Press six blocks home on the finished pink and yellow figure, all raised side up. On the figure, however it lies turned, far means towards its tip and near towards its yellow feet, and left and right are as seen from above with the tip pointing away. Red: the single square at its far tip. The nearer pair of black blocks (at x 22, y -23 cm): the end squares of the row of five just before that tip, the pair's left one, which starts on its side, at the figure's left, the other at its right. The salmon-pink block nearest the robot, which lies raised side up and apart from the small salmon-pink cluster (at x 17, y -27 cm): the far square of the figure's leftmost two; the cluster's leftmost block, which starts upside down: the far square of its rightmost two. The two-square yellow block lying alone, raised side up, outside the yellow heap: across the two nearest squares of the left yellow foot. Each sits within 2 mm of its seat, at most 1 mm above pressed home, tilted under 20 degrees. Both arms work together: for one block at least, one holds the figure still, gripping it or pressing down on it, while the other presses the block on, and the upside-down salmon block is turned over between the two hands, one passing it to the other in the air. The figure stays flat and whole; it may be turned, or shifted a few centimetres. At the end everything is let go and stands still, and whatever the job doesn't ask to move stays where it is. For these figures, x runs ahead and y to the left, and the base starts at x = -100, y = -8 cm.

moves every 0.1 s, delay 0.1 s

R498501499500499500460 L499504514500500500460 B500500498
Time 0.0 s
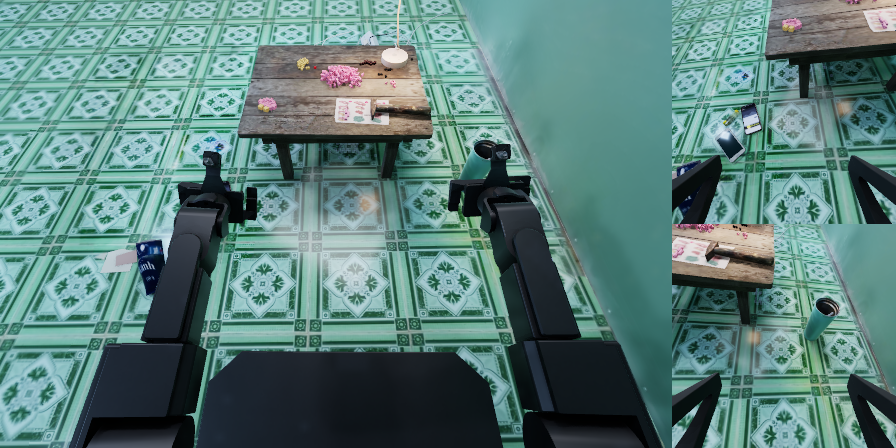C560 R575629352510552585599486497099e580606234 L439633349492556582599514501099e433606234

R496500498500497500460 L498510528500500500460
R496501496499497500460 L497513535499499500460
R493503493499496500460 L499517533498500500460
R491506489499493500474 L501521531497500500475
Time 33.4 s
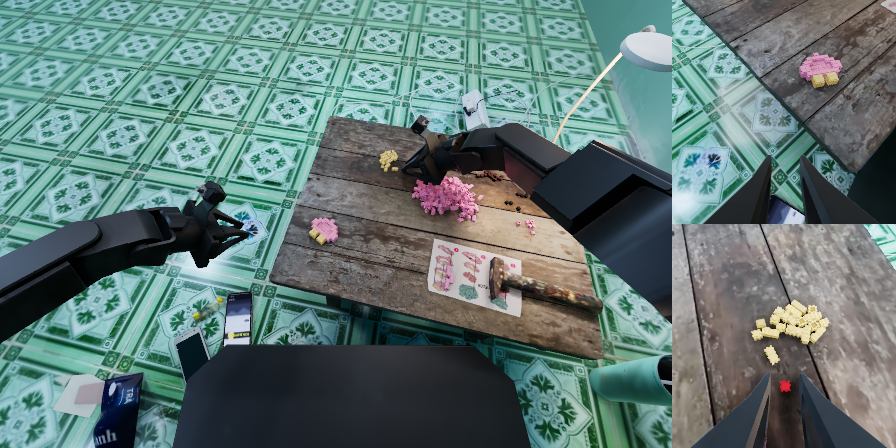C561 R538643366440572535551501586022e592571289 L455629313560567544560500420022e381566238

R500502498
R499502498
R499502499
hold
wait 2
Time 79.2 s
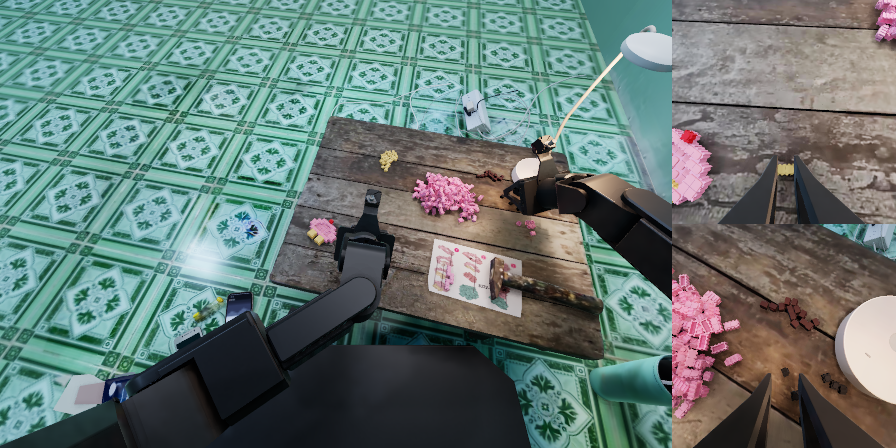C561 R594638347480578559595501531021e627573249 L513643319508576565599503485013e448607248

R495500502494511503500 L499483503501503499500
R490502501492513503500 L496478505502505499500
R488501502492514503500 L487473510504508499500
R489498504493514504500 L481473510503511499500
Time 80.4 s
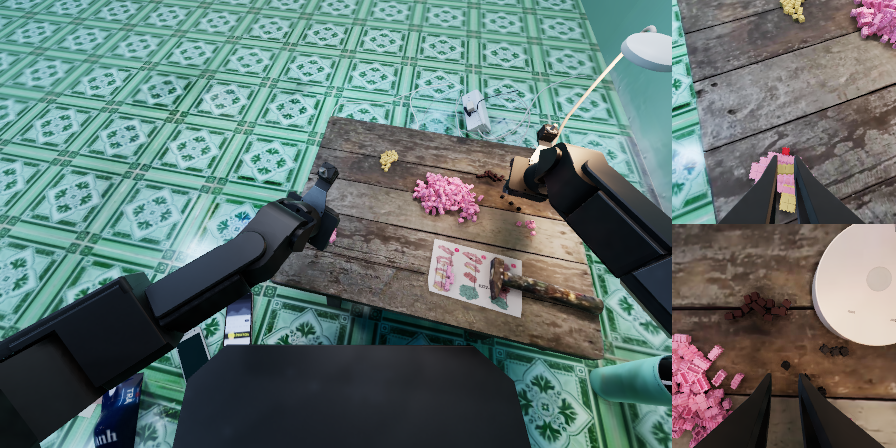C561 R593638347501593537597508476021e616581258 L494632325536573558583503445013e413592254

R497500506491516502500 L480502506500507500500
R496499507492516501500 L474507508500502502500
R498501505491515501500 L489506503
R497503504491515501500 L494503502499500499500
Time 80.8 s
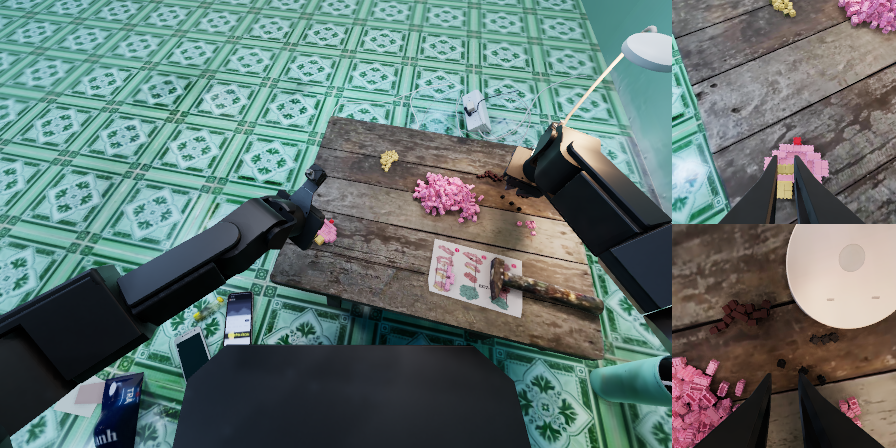C561 R594637347506597525588507453021e611581264 L490633325543573554577502436013e407588254

R498502504491515500500 L496504499
R496503503491514501500 L493505498499500500500
R497503504492512500500 L492507497499501501500
R498503503493510500500e492488521 L492508496498501500500
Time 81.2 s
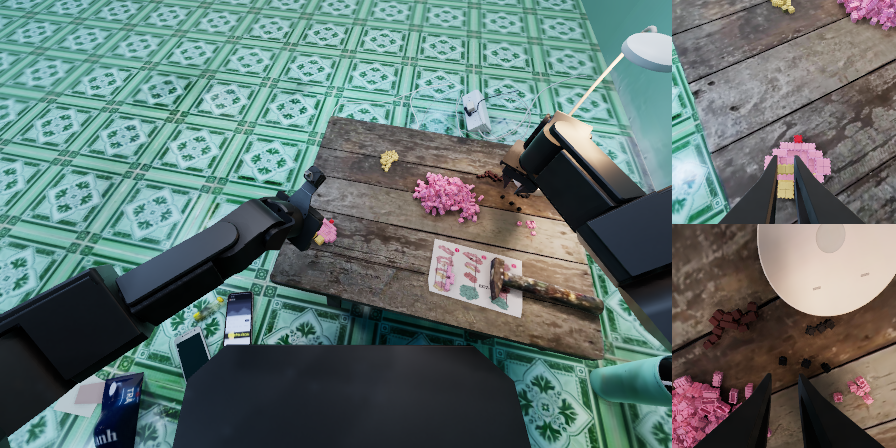C561 R594637348507599511575502434021e606579272 L489634325544573553576502435013e407588254

R499503502495507500500e496488517 L493507496
R501501502496504499500 L494507496
R502504501498503499500 L495506496
R501507500 L495506496498501500500
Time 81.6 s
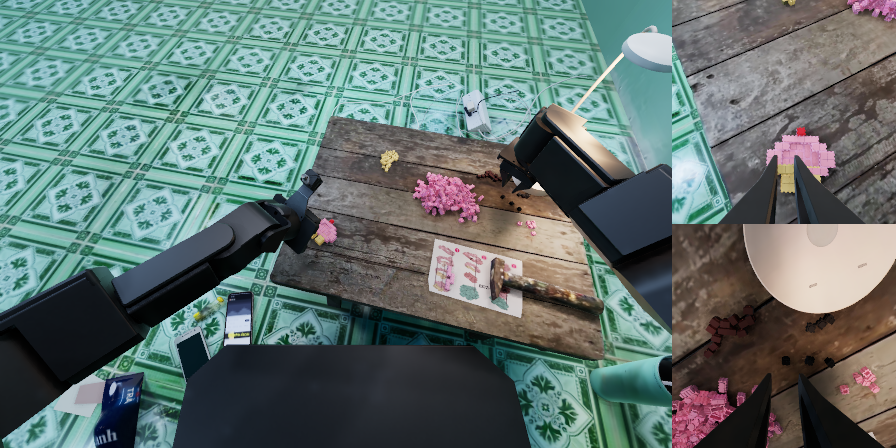C561 R594637348508600505569498428021e605576277 L488636324544573552575501434013e406587253

R497509500 L495506496
R495511499500500500500 L495505497
R495510498e499500502 L497503497
R495510496e500499501 L497503497
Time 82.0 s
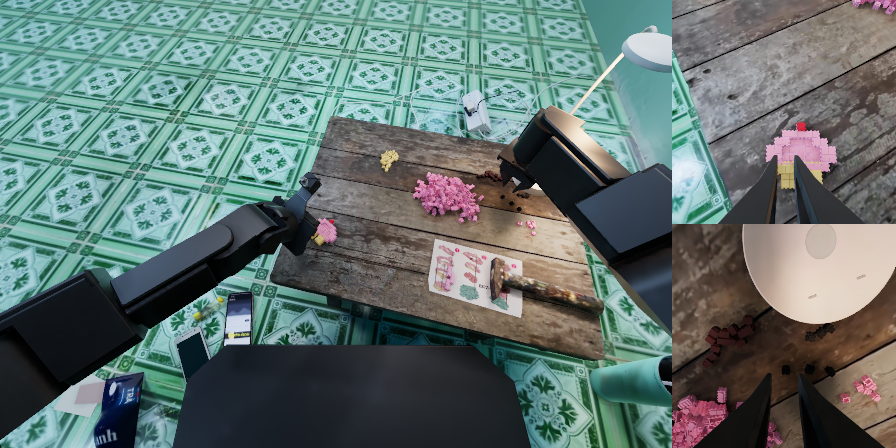C561 R593638349508599507569500427021e604576277 L488637324545574551575501434013e405587253

R501507497 L497502497
R501506498 L497503497
R501507497499501500500 L497503497
R501507497 L499502498
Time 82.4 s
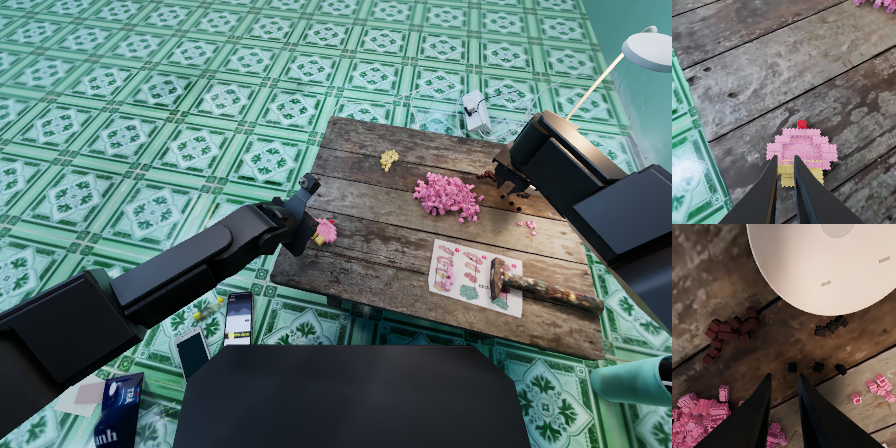C561 R592640349507600507569500428021e604576277 L487638323545574551575501434013e405587253

R501507497
R501507496
R502506496
R501505496
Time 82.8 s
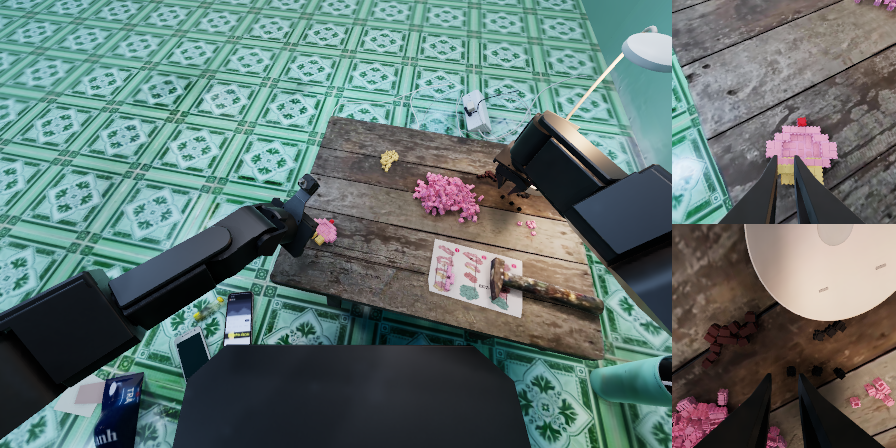C561 R593640349508599507569500428021e604576277 L487638323545574551575500434013e405587252

R501506496
R501506496
R501505496
R499504497
R499503498
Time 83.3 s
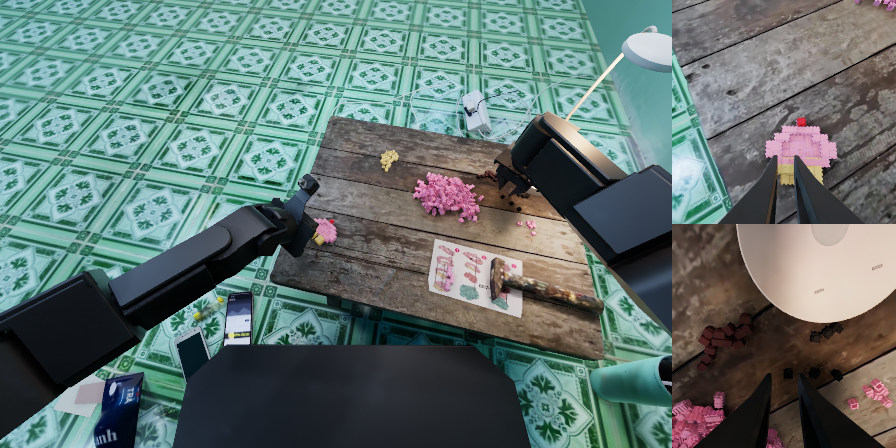C561 R593641349508599507569499427021e604576277 L487638323545574550575500434013e405587252

R499502499
R498501500
R498501500
hold
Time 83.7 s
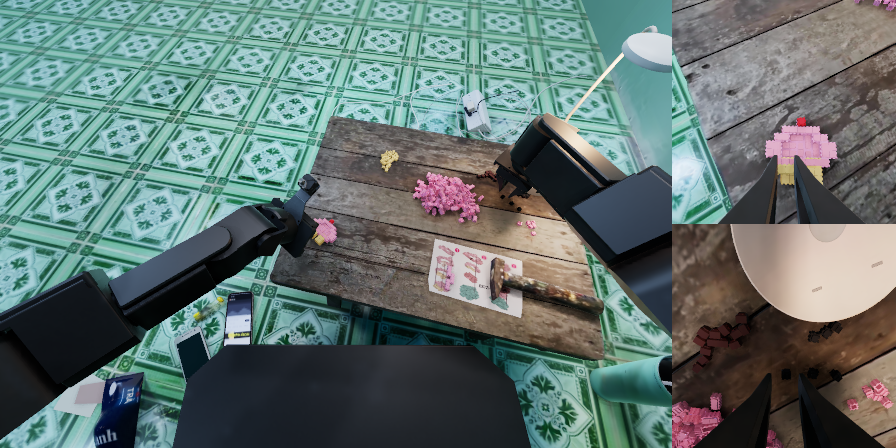C561 R593641348508600506568499427021e604577277 L487638323545574550575500434013e405587252

hold
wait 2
R500502500501500499500 L499501499
R501504500 L499502498
R499506499 L498503497
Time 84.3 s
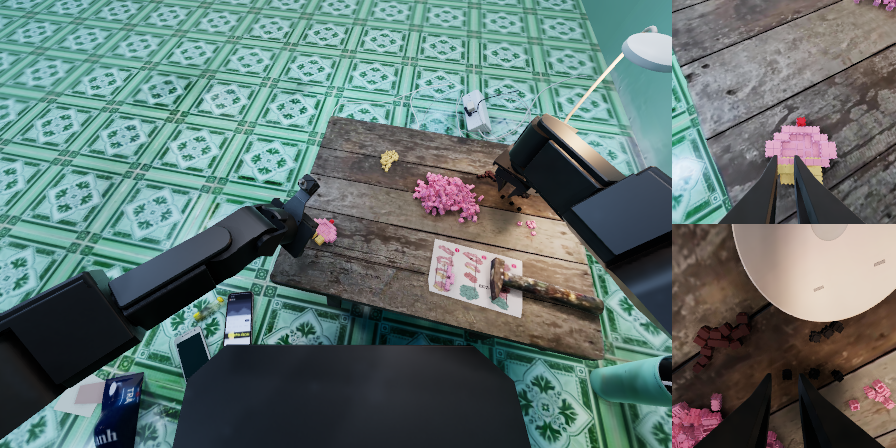C561 R593642348508599506568499427021e603577277 L487638323545574550575500434013e405587252

R501505500502500499500 L499503497499501500500
R502505500 L499503498
R501506499 L498503499
R500502502 L497504499500501501500
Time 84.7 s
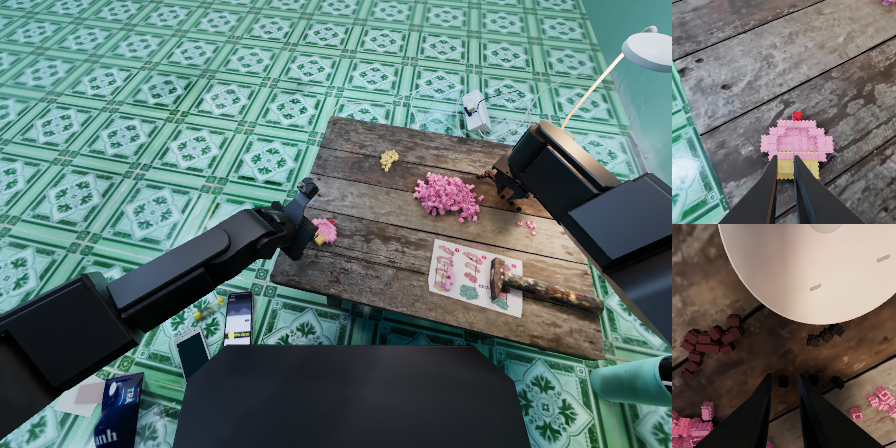C561 R594644348509599508568499427021e603578276 L487639321546574549574499433013e404587252

L497505498
R501499502 L497504499
R501499502 L498503500
R501499502 L498503500
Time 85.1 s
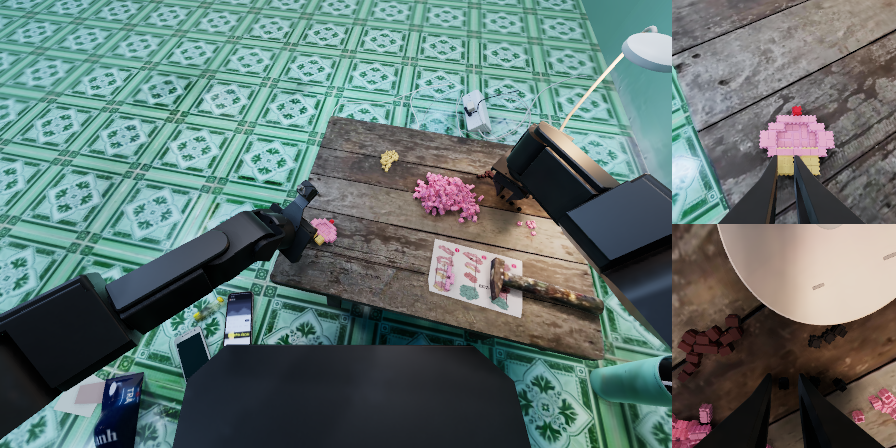C561 R594645348509599508568499427021e603579276 L486640321546574549573499432013e404587251

L498503500
L498504499499500502500
L498504499
L498504499
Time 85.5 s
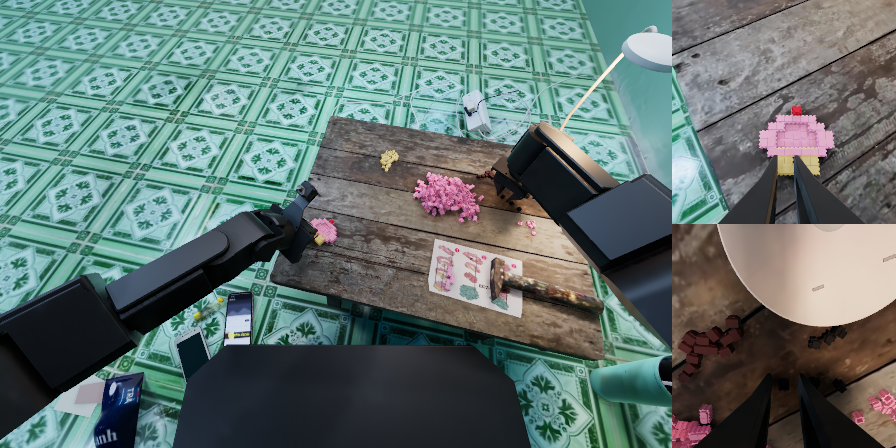C561 R594645348509599508568499427021e603579276 L486640321546574549573499432013e404587251

L498504499
L498504499
L498504499
L498504499
L499504499
L499504499
L499503499
L499503499
L499503499
L499503499
L499503499
L499503499
R500500500501503501500 L498503499
R500499501502506502500 L498503499
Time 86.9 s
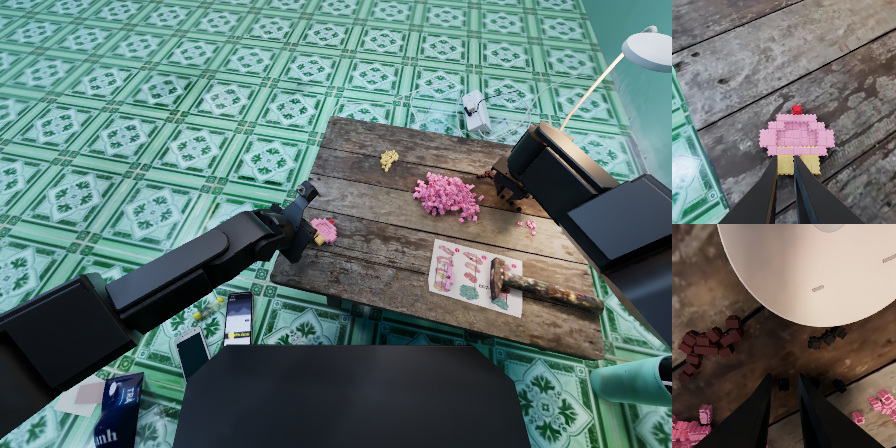C561 R594645348509599508568500426021e603579276 L486640321546575548573499432013e404587251

R498500500501504502500 L497503500
R496501499 L497503500
R497502498 L496504499
R497502499 L496506499
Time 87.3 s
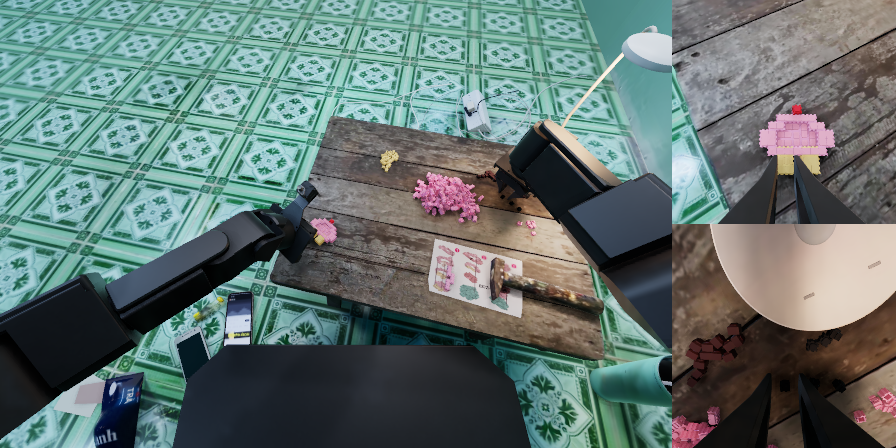C561 R595644349509599510564502423021e602579276 L486640321546575548573499432013e404587251

R497502499 L495507498
R497502499 L495508497499499502500
R498502498 L495508497
R499501499 L496507497
R499501499 L497506497
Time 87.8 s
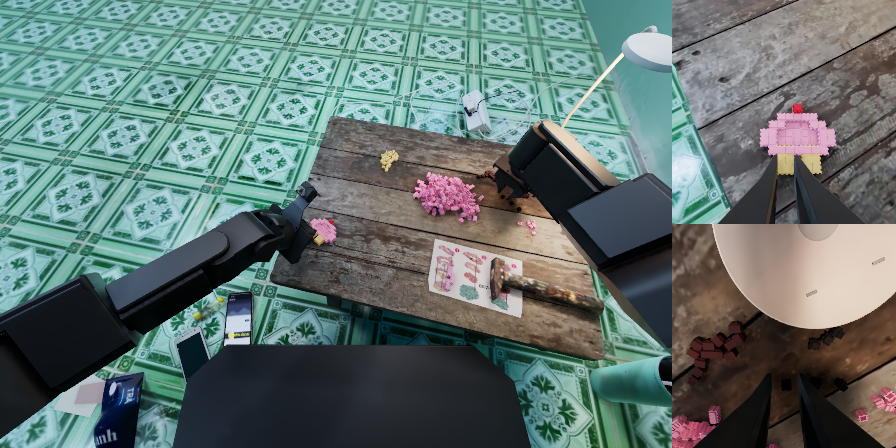C561 R594644349508599510564502423021e602579276 L486641320545575548573500432013e404587251

R500502499 L497506497
R500502499 L497506497
R500501499 L497506497
R499501499 L497506497
L498506497
L497506497
L497506497
L497506497
L497506497
L497506497
R500501500500500500485 L497506497
R500501500500500500485 L497506497
R500501500500500500494 L498505497
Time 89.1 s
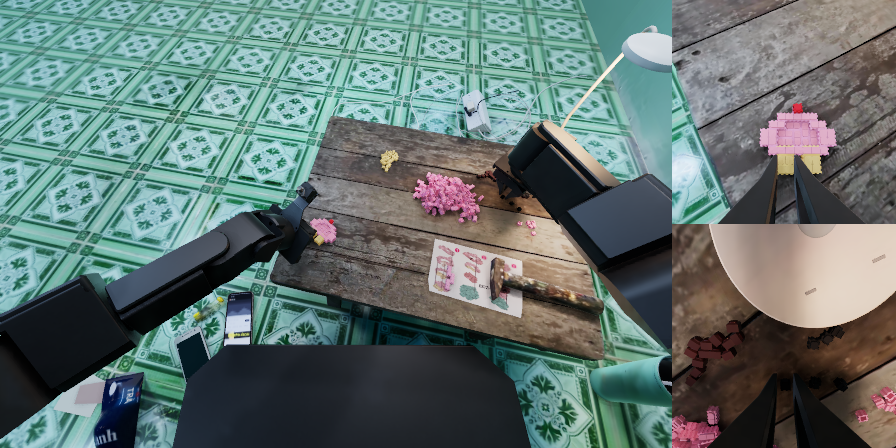C561 R594644349508599509564502423009e602579276 L486641320545575549573500432013e404587251

L497506497
L498506497
L498505497
R500500500500500500507 L497506497
L497506497
L497506497
L497505497
L497506497
L497505497
L497506497
L498506497
L497506497
L497506497
L497506497
L497506497
L497506497
L498505497
L497506497
R501497500 L500498502500500499500
R501494500 L503491507502500499500
R501493501 L503487510503500498500
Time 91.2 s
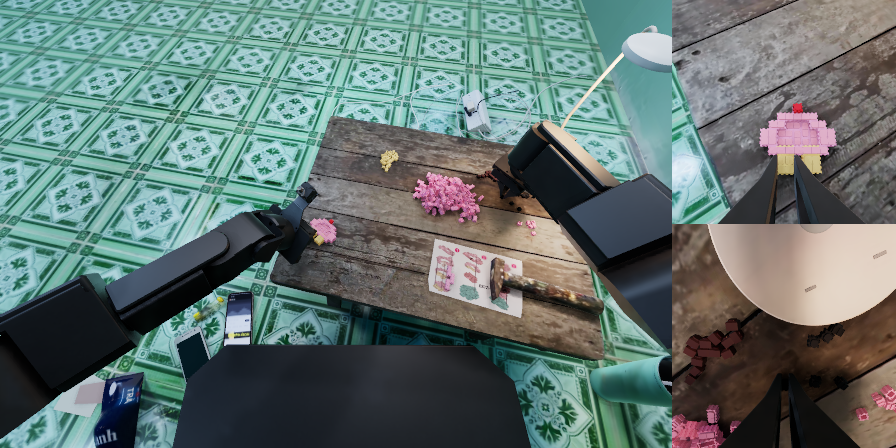C561 R594644348507599509564502423006e602579276 L486641320545575549573500432013e404587251

R499489502 L504488509503500498511
R501487502 L504488509503500498511
R504487504 L504487509503500498507
R507485505 L505483508503500498500
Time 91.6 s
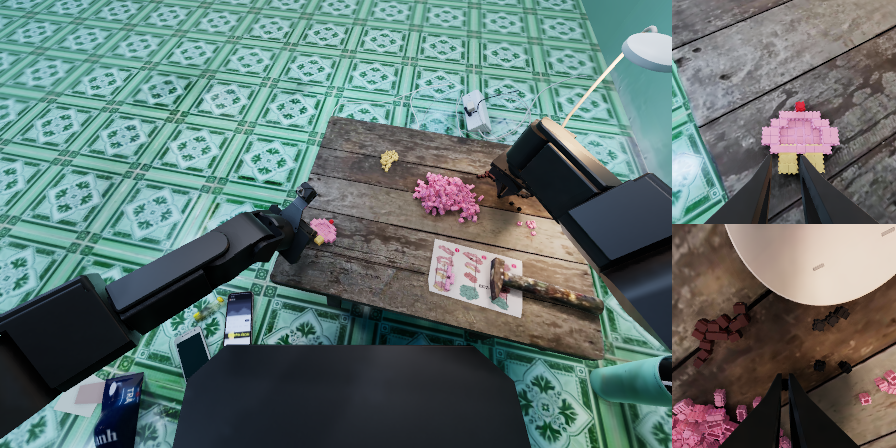C561 R591642347506600508564502423006e603579275 L485641321545575548574500432022e404587251

R505483505 L505481507503500498500
R505485506503499498500 L505477507504501497500
R505487508503499499500 L505475507504501497500
R505490507 L506476508504501497500
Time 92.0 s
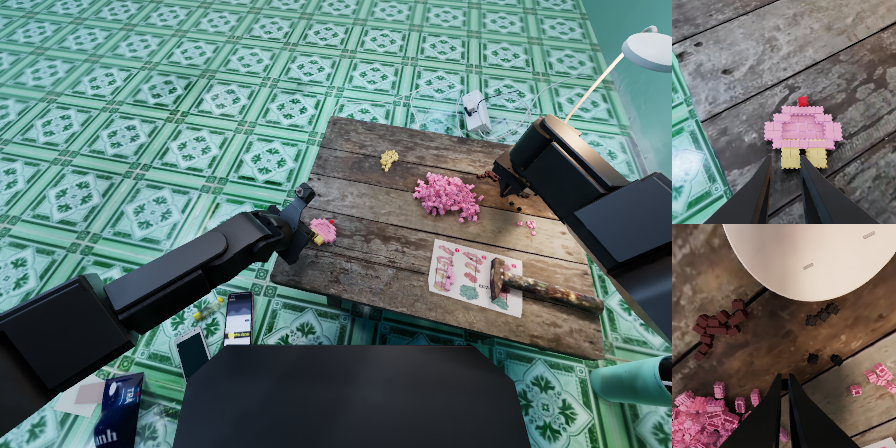C561 R592640347506600507564502423006e604578275 L484641320543577548574500433022e404587251

R506491506 L509478509505501496500
R506491506 L508480509504500496500
R505491506 L508481508504500496500
R503492506 L508480509504501496500
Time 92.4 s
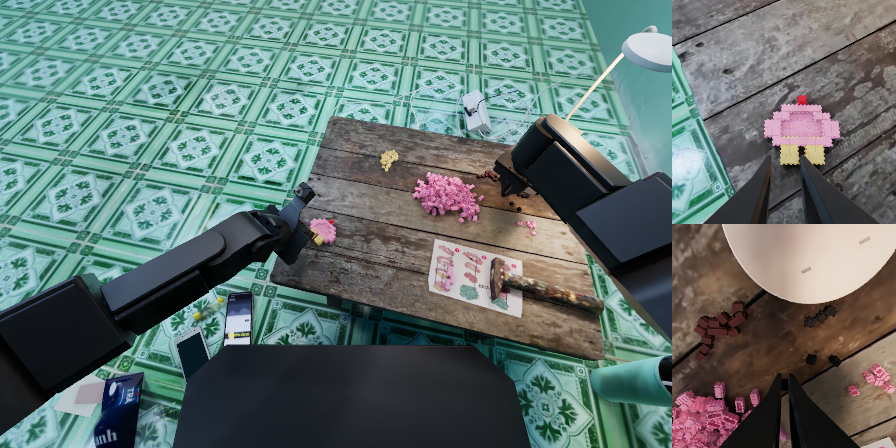C561 R592640347506600508564502423006e605578275 L484641320543577548574501432022e403586251

R501494505 L508481508504501496500
R501498503 L506485508503500497500
L503489507
L502493504
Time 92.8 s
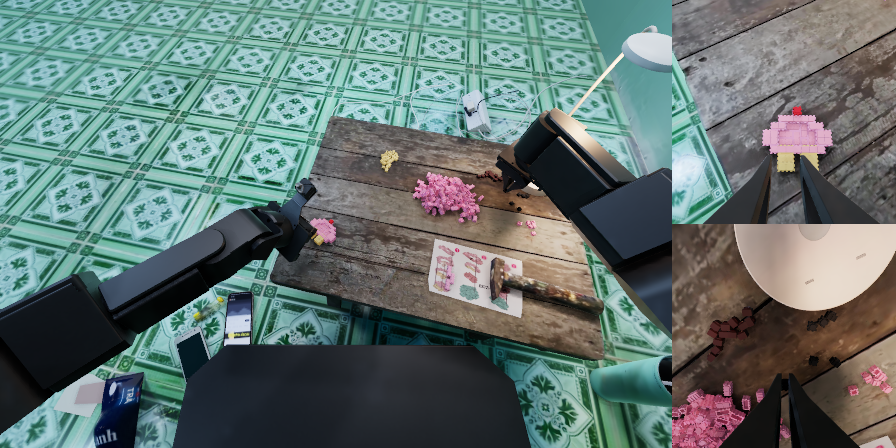C561 R593638348506599509564503424006e605577276 L486637321545574549573501432022e403586251

L502497501
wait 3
R498498499501498500500
R496496498502497500500
R492492496504493500500
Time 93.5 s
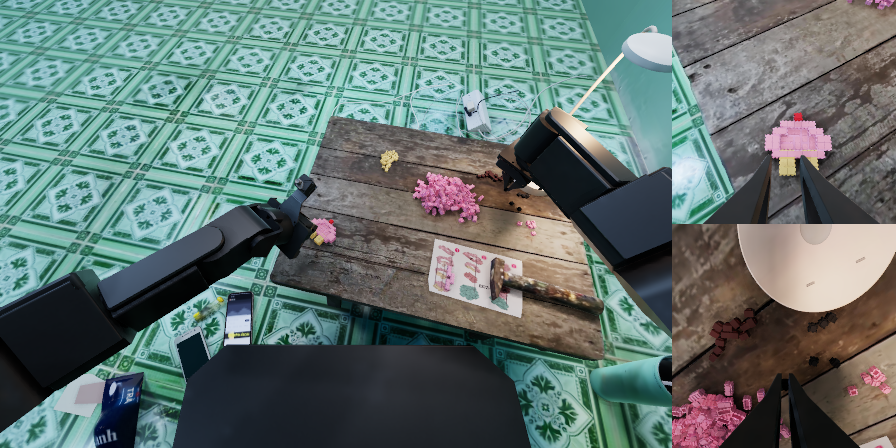C561 R593637349506599511565504424006e606577275 L486636321546574550573501432022e403586252

R486491493505490501500
R480495486506486502500
R476497482507484502500
R472498479509483503500
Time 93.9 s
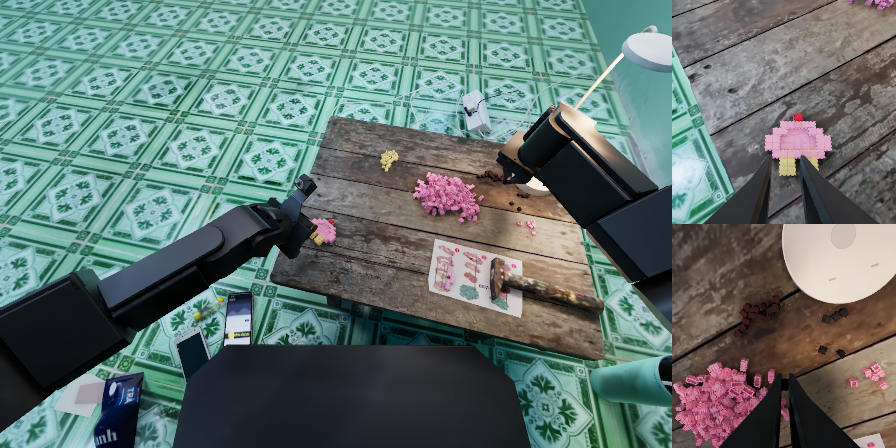C561 R588631348504598520576510436006e609577271 L486636321546574550573501432022e403586252

R470498479509482503500
R471499477509483504500
R471500477509483504500
R471502475508484504500
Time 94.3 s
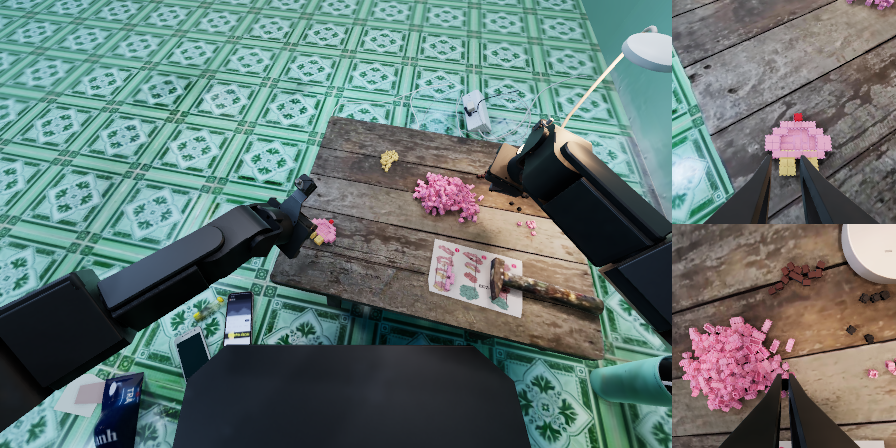C561 R578630342496594534589519459006e614581260 L486636321546574550573501432022e403586252

R470502476508484504500
R470502478508484504500
R471502479508484504500
R470503481507484504500
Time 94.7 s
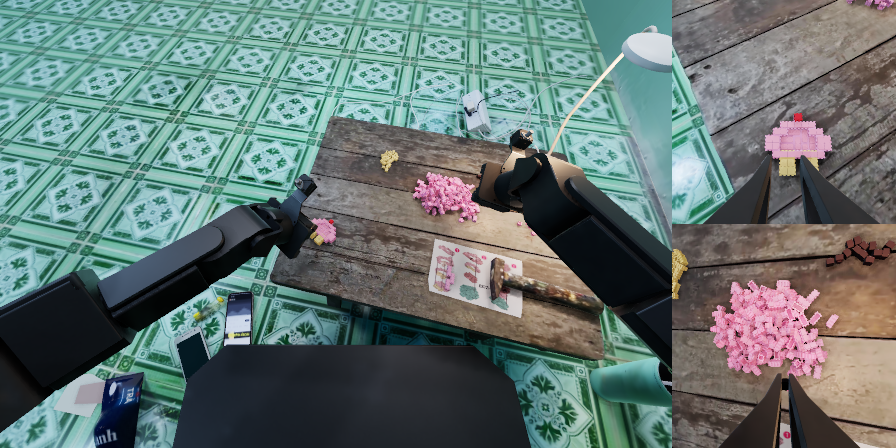C561 R567629336483588545596526486006e616584252 L486636321546574550573501432022e403586252

R470505482507484503500
R468505484507484503500
R468508482506484503500
R468509483507483503500
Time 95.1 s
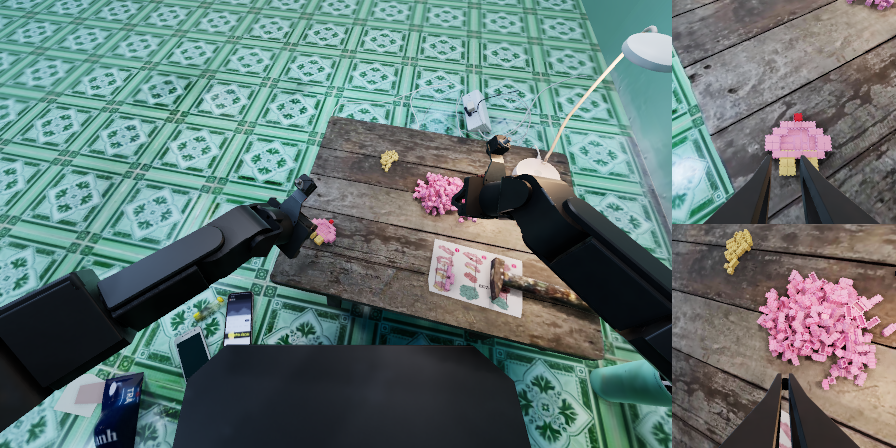C561 R555628332469580551595529512006e617585248 L486636321546574550573501432022e403586252

R469509484507484502500
R471511484506485501500
R470511484506484502500
R472512486506484501500
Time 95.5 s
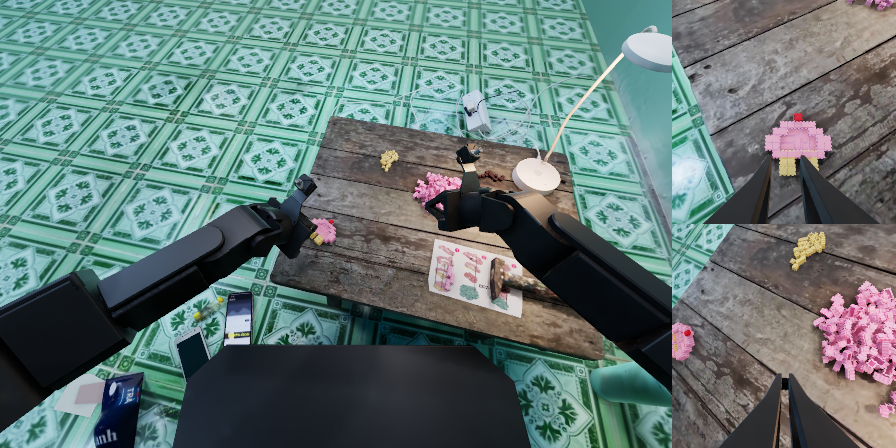C561 R542627328452571552587529540006e617585247 L486636321546574550573501432022e403586252

R474512488506485501500
R472510490507485502500
R471506494508485501500
R472505495508485501500
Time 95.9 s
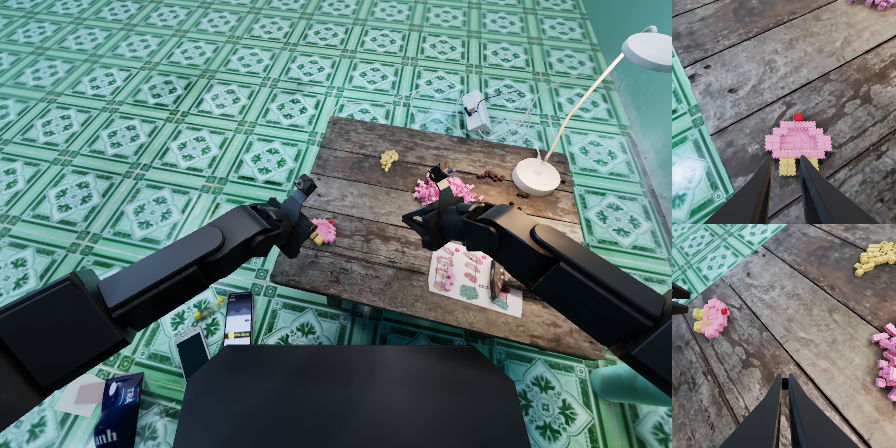C561 R531630323439564547574524563006e616585249 L486636321546574550573501432022e403586252

R468504495508485502500
R471507495507488502500
R475509496506490501500
R485508497502495500500
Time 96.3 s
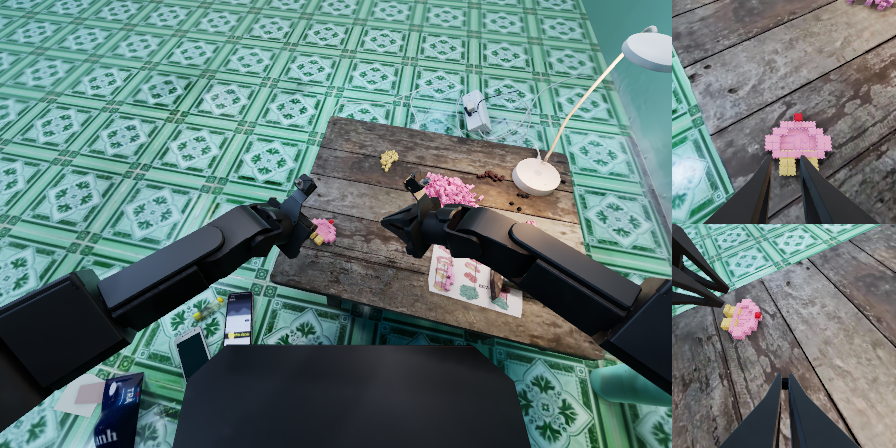C561 R521631321429557541559515580006e614585254 L486636321546574550573501432022e403586252

R489507499502497500500
R488506499503497501500
R489508498502498500500
R492507499
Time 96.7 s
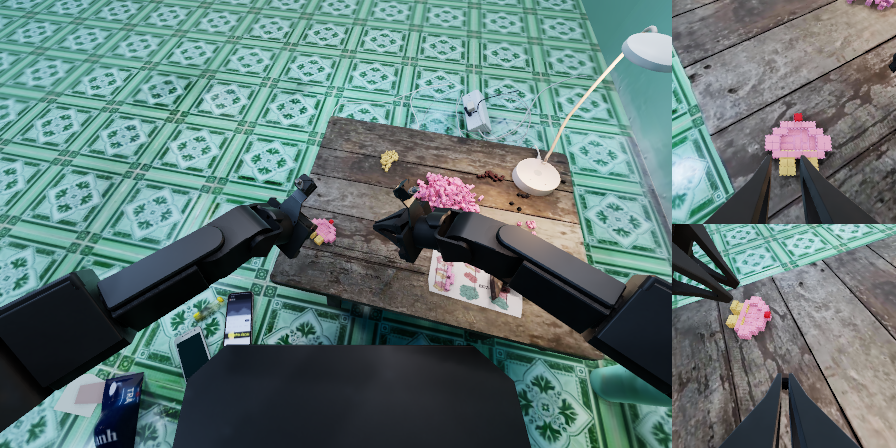C561 R517634320428556540554511583006e612586255 L486636321546574550573501432022e403586252

R495506499500501500500
R496508500501502500500
R493509498
R493511495500501500500
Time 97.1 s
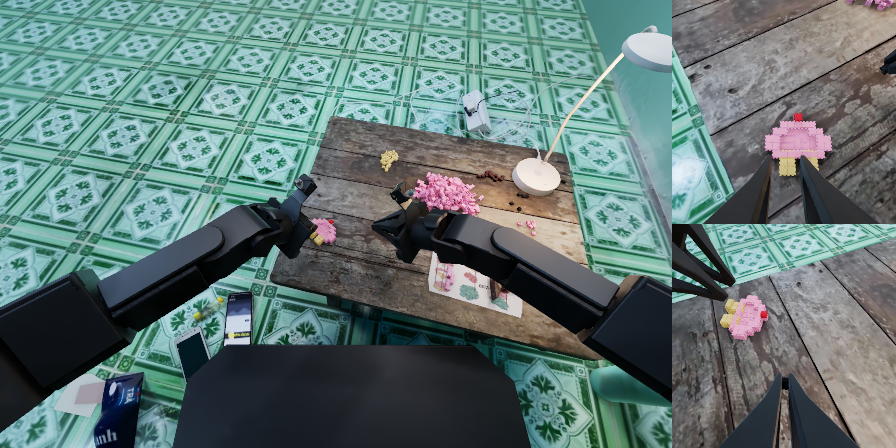C561 R517635321428556542555507583006e611587256 L486636321546574550573501432022e403586252

R495511495
R495510493
R495511492499501500500
R495511492
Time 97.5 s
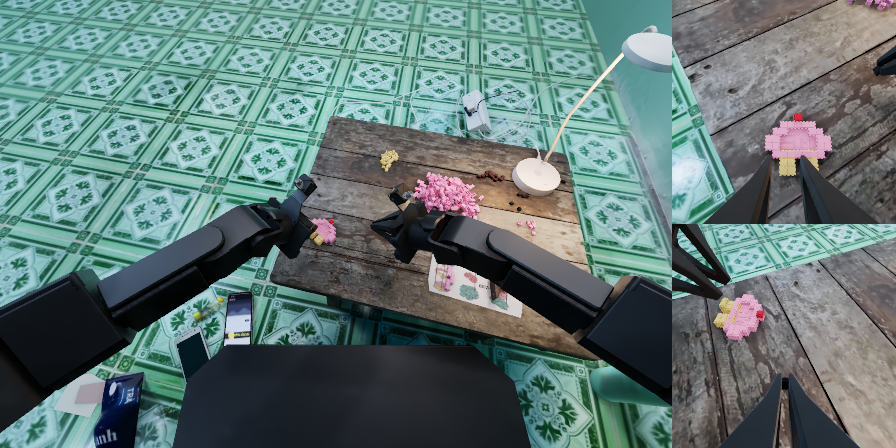C561 R517636322430555545556504583006e610587256 L486636321546574550573501432022e403586252

R493510490
R493510491
R494510492
R495509492
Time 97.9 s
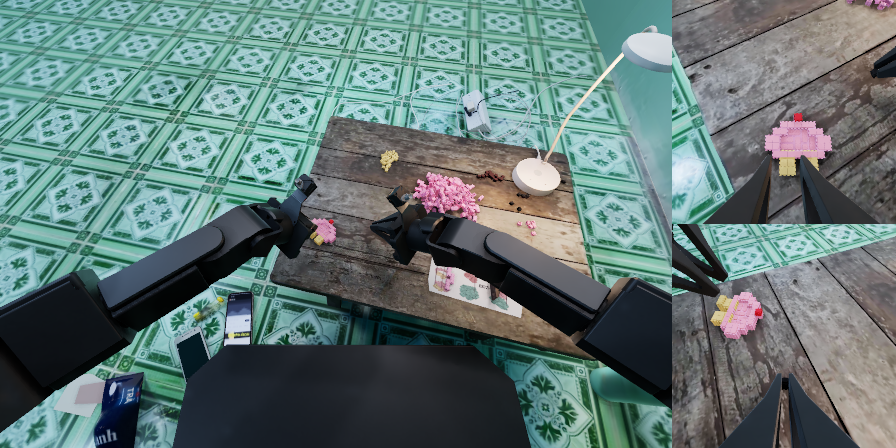C561 R517637322430555545556504583006e610588255 L486636321546574550573501432022e403586252

R495508492
R495508492
R495507492
R496506494
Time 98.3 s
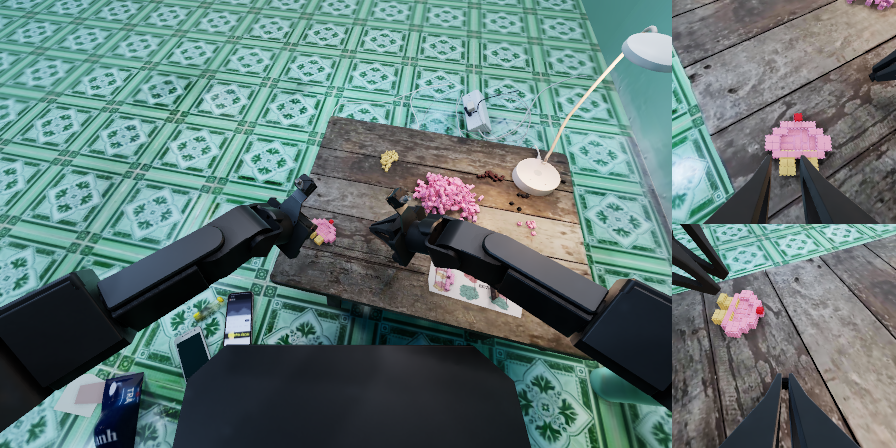C561 R516638321430556545556505583006e609588255 L486636321546574550573501432022e403586252

R498503497
hold
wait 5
R500502500501501499500
R500504500
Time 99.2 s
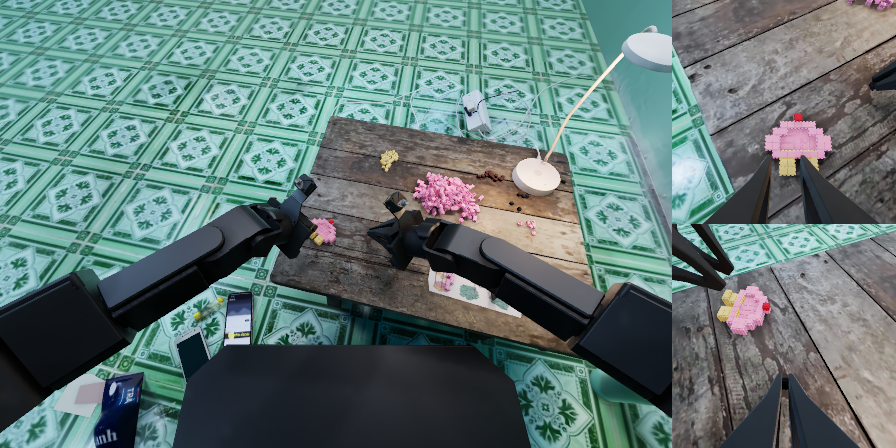C561 R516640320430556545557505582006e609589254 L486636321546574550573501432022e403586252

R499504498501500499500
R499505499502500499500
R500506499502501499500
R500507499
